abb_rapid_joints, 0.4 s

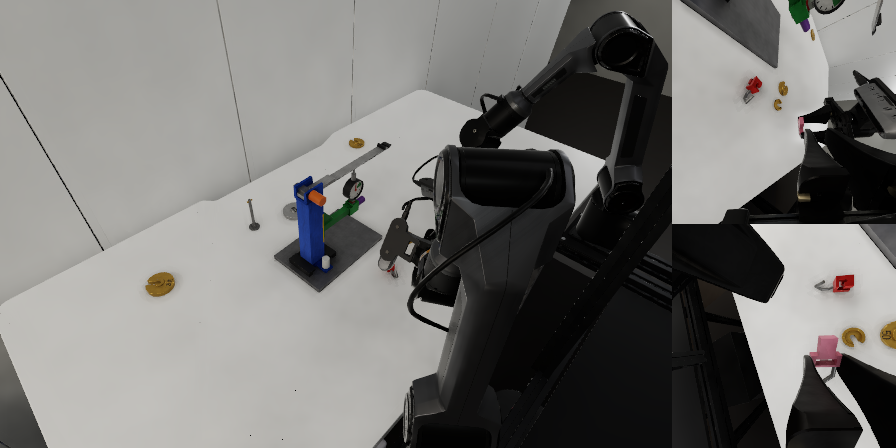R joints 29 105 -45 48 37 -75, 212 -69 72, -13 50 -85, 87 -36 -34, 30. L joints -53 98 -19 7 -43 -78, 203 12 125, 45 -70 -55, 9 -58 81, 20. Camera -30 517 686, 50 -52 -69, -72 -69 0
T_ROB_R: MoveAbsJ [29.1,104.9,-44.7,48.2,36.7,-75.4], vmax, fine, tool0;
T_ROB_R: g_MoveTo 30.5;
T_ROB_L: MoveAbsJ [-52.8,98.3,-19.3,7.2,-43.0,-78.5], vmax, fine, tool0;
T_ROB_L: g_MoveTo 20.4;

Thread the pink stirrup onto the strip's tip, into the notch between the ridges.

T_ROB_R: MoveAbsJ [29.4,103.5,-41.5,56.5,35.9,-76.9], vmax, fine, tool0;
T_ROB_R: g_MoveTo 0.0;
T_ROB_L: MoveAbsJ [-54.6,103.4,-20.5,7.0,-46.2,-80.3], vmax, fine, tool0;
T_ROB_L: g_MoveTo 19.8;
